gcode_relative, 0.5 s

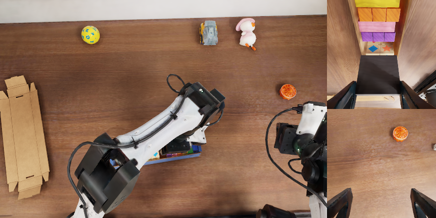R 243 -316 190, 65 -11 -75, -16 -99 0, 68. L 235 24 123, -5 37 -93, -99 -13 0, 50. Camera 33 30 896, 37 -1 -93, -3 -100 0

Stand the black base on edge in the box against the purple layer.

T1 G91 G1 X0.0 Y0.0 Z0.0 A0.0 B0.0 C0.0 S67.6
T2 G91 G1 X-1.8 Y-1.7 Z-9.8 A1.7 B0.8 C0.3 S44.7
